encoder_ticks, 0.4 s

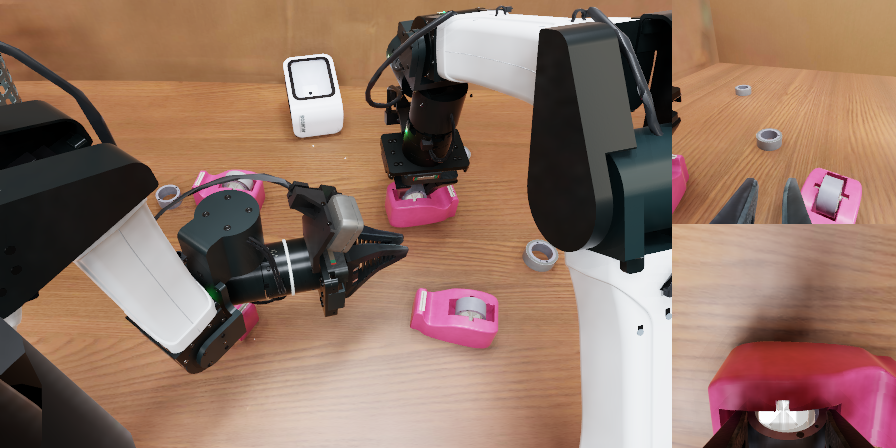R joints 16 129 104 -61 0 7, 441 -131 47, 11 2 -99, 15 -99 0, 34. L joints -35 117 33 81 40 1, 286 -86 123, 25 -97 -2, -97 -25 2, 14. Camera -22 -31 545, 63 1 -78, 2 -100 0
2226,3511,3229,1354,2053,2128,34,1651,3379,2421,2968,2501,2062,14

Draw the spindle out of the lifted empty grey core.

2226,3523,3290,1305,2053,2128,28,1651,3379,2422,2968,2501,2062,12
